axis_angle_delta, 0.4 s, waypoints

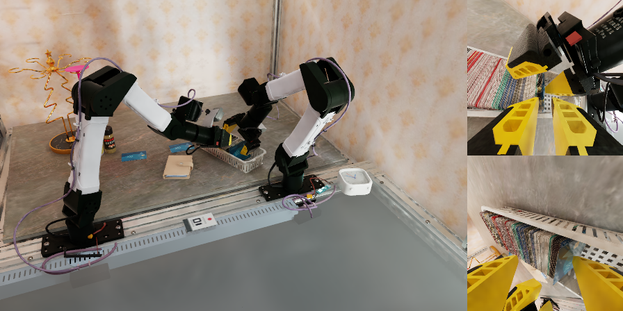R 231 -205 62, 38 36 -85, -78 -37 -51, 78. L 207 -165 85, 15 -87 -48, -83 -37 42, 18. Camera -795 183 694, 79 -29 -53, -35 -94 0

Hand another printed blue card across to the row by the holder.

right position: 0.5 0.2 1.6; rotation: 0.23 -0.97 0.00 3.8; gripper: 6.7
left position: -0.4 0.0 -1.1; rotation: 0.89 0.44 -0.16 1.3; gripper: 1.7
